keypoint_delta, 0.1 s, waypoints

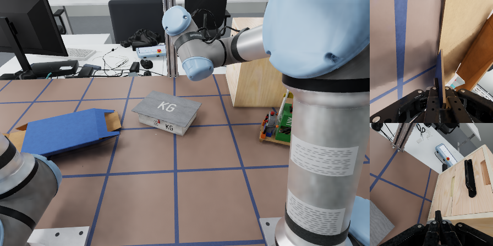R 84 367 816, 35 65 67, 75 -62 21, 0. L -558 593 494, 47 54 70, -29 -66 70, 4. Camera 644, 0 65 76, 100 1 0

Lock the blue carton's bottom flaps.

R444497450414523489418525506 L474472532524539448522522448
